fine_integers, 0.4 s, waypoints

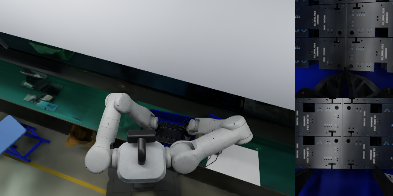R 229 -316 51, 5 19 -98, 97 -24 0, 82. L 280 -114 52, 10 -22 -97, -97 21 -15, 5. Camera -125 -15 1321, 48 -2 -88, -3 -100 1
22873,-31586,5150,-23763,-18554,-2313,8220,27992,-11428,5152,18966,-23994,3624,455

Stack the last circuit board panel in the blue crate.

22658,-32013,6288,-23993,-18637,-1849,8220,28021,-10985,6145,18934,-24434,3235,4455
